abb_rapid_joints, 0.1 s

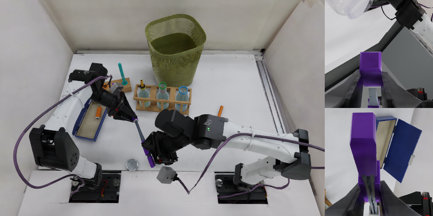R joints 75 78 78 -48 -19 -107, 73 74 259, -17 69 -70, -10 69 71, 14. L joints -8 85 77 -80 48 -32, 203 136 230, -9 -73 -67, 43 -64 64, 14. Camera -167 14 940, 50 1 -87, 0 -100 -1
T_ROB_R: MoveAbsJ [75.4,78.4,78.3,-47.5,-19.3,-107.0], vmax, fine, tool0;
T_ROB_R: g_MoveTo 13.9;
T_ROB_L: MoveAbsJ [-8.4,85.1,77.4,-80.3,47.6,-32.3], vmax, fine, tool0;
T_ROB_L: g_MoveTo 14.4;

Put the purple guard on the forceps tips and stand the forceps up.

T_ROB_R: MoveAbsJ [74.5,79.2,78.2,-44.6,-17.9,-108.4], vmax, fine, tool0;
T_ROB_R: g_MoveTo 0.0;
T_ROB_L: MoveAbsJ [-9.8,86.3,80.2,-85.7,49.6,-27.3], vmax, fine, tool0;
T_ROB_L: g_MoveTo 0.0;
